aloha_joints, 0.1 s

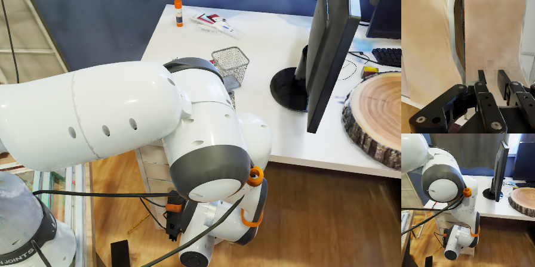R joints -3 80 8 -107 115 122 -100, 409 232 -199, 32 82 -47, 18 43 88, 21. Camera 251 -308 745, 16 62 -77, 97 -25 0
[-0.059, 1.403, 0.132, -1.868, 2.013, 2.131, -1.743, 0.24]

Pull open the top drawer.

[-0.173, 1.283, 0.087, -2.091, 1.821, 1.919, -1.814, 0.71]
